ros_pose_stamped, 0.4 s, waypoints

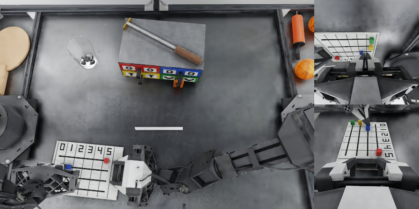R -126 124 19, 7 86 -50, 100 -8 1, 43. L -113 272 26, 33 -1 -95, 9 100 2, 0. Camera -127 -1 688, 29 1 -96, 0 -100 -1
right_pose: {position: {x: -0.1263, y: 0.1240, z: 0.0189}, orientation: {x: -0.634, y: -0.590, z: -0.369, w: 0.337}}
right_gripper: {position: 0.0434}
left_pose: {position: {x: -0.1131, y: 0.2716, z: 0.0261}, orientation: {x: 0.048, y: 0.985, z: 0.002, w: 0.165}}
left_gripper: {position: 0.0000}

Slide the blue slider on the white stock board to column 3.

right_pose: {position: {x: -0.1263, y: 0.1241, z: 0.0189}, orientation: {x: -0.634, y: -0.590, z: -0.369, w: 0.338}}
right_gripper: {position: 0.0000}
left_pose: {position: {x: -0.1149, y: 0.2399, z: 0.0274}, orientation: {x: 0.049, y: 0.985, z: -0.005, w: 0.164}}
